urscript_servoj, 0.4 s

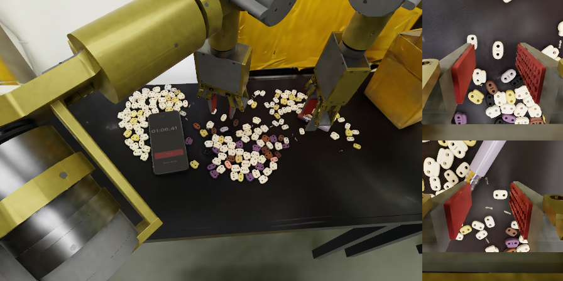R joints -32 114 -137 37 28 -91 -43, 565 -114 42, 2 1 -100, -100 0 -2, 36. L joints -149 -115 141 -34 -29 82 -23, 598 81 41, 13 -7 -99, -42 -91 1, 38. Camera 207 141 559, 51 -5 -86, -5 -100 2
servoj([-0.5622, 1.9908, -2.3993, 0.6400, 0.4870, -1.5922, -0.7531]) # right
rq_move(143) # right
servoj([-2.5932, -2.0019, 2.4532, -0.5881, -0.4985, 1.4371, -0.4042]) # left
rq_move(138) # left

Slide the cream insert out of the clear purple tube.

servoj([-0.5649, 1.9488, -2.5133, 0.6688, 0.5884, -1.5699, -0.7130]) # right
rq_move(255) # right
servoj([-2.5956, -1.9858, 2.5257, -0.5946, -0.5584, 1.4152, -0.4289]) # left
rq_move(190) # left
